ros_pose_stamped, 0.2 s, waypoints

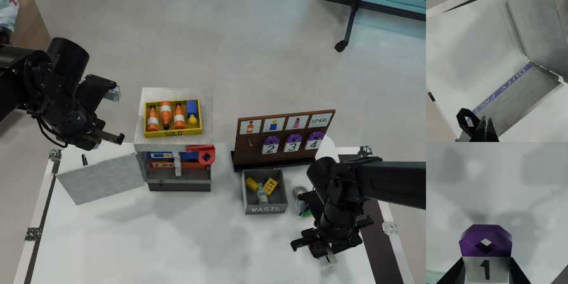R 197 -258 46, -16 -5 -99, 24 -97 1, 33. L 369 200 220, 21 -9 -97, -40 -92 0, 0. Camera -28 -5 780, 57 -3 -82, -4 -100 1
right_pose: {position: {x: 0.1973, y: -0.2583, z: 0.0463}, orientation: {x: 0.989, y: 0.121, z: -0.085, w: 0.014}}
right_gripper: {position: 0.0334}
left_pose: {position: {x: 0.3691, y: 0.2002, z: 0.2197}, orientation: {x: 0.972, y: -0.204, z: 0.114, w: 0.024}}
left_gripper: {position: 0.0000}

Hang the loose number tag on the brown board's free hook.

right_pose: {position: {x: 0.2491, y: -0.2206, z: 0.0663}, orientation: {x: 0.993, y: 0.097, z: 0.073, w: 0.014}}
right_gripper: {position: 0.0000}
left_pose: {position: {x: 0.3690, y: 0.2004, z: 0.2200}, orientation: {x: 0.971, y: -0.206, z: 0.119, w: 0.025}}
